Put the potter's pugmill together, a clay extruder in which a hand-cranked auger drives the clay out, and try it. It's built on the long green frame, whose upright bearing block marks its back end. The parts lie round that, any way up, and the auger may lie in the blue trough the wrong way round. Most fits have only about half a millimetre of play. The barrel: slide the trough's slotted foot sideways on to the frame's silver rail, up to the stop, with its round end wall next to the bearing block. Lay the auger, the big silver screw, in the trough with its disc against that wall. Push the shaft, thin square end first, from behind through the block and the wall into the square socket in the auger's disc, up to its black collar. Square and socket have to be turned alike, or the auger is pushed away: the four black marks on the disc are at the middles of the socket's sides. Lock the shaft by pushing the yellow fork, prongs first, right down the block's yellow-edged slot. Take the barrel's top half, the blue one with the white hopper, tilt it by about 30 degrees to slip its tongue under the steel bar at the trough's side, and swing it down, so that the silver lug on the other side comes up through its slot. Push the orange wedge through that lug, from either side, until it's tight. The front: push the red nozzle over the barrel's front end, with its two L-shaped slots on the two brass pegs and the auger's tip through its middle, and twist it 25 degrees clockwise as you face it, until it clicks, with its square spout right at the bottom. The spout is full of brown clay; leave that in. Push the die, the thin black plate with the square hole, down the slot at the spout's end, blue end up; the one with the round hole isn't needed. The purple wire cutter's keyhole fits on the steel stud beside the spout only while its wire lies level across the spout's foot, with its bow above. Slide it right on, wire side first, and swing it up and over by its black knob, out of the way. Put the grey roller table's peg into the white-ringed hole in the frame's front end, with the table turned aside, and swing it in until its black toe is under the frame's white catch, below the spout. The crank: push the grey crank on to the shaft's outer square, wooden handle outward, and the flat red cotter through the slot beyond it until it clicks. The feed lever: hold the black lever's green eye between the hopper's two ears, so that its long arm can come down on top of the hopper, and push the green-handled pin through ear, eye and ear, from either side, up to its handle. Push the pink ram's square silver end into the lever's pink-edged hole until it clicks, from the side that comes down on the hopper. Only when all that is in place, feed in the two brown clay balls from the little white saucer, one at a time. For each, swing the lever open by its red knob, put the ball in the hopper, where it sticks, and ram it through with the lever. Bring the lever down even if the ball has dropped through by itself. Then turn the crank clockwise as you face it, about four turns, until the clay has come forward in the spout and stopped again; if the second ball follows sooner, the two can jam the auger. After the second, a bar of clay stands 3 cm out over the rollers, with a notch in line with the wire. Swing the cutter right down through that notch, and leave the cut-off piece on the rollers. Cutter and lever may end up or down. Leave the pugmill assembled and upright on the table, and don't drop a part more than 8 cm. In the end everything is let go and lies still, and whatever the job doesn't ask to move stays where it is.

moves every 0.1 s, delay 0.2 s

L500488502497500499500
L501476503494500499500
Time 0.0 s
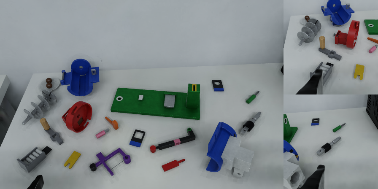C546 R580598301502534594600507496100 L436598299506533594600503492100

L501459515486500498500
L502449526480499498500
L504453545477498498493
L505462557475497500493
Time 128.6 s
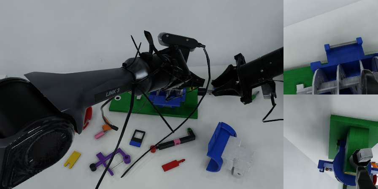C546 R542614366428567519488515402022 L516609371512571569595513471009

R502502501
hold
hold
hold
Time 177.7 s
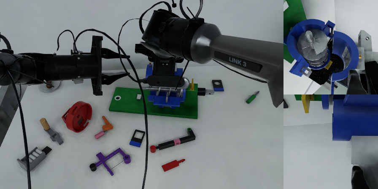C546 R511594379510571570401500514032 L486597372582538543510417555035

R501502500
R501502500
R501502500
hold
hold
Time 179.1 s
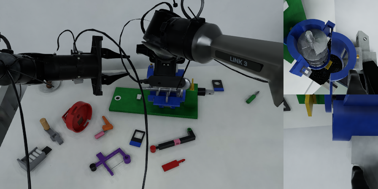C546 R512595378511572568401500515032 L486597372582538543510417555035

R503503500
R503501501
R503501501
R503503502
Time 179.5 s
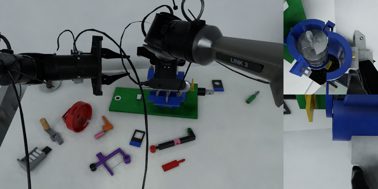C546 R512597378510573568401500515032 L486597372582538543510417555035

R503504503
R503505503
R503506504
R503506505
R502506506502499499490
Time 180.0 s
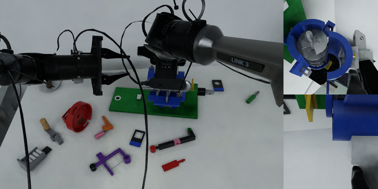C546 R512597378510572568401499515032 L486597372582538543510417555035

R502506505
R502507504
R502507503
R501507502
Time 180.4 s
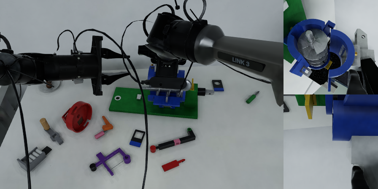C546 R512596379509572569401499515032 L486597372582538543510417555035

R501507502
R501507502
R501506501
R501506501
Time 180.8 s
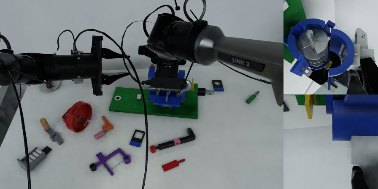C546 R512597379509571570401499514032 L486597372582538543510417555035

R501505501
R501505501
R501505501
R501504501
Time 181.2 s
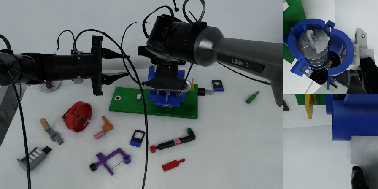C546 R512597379509571570401500514032 L486597372582538543510417555035

R501504501
R501502501
R501498499
R501499498
R501498499
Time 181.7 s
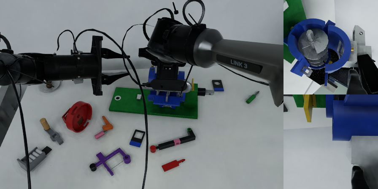C546 R512598380509571570401500513032 L486597372582538543510417555035

R501499499
R501499499
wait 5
R500499499501501500508
R500499499502501500500
R499500497504501499500
R499502496506500498500
R499502495509500498500
R499503495511500498500
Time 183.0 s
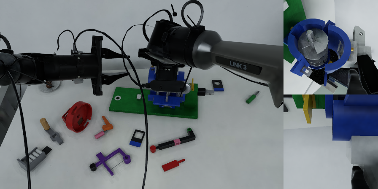C546 R512599380510569571401499515032 L486597372582538543510417555035

R499503494512500498500
R499503494512500498500
R499503494512499498500
R499504494512499498500
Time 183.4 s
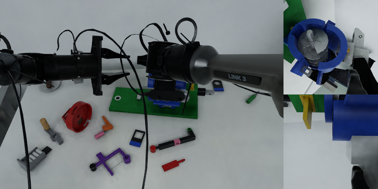C546 R512599378512560579401500515032 L486597372582538543510417555035

R499504494512500498500
R499504493512500498500
R499504493512500498500
R499504493513500498500
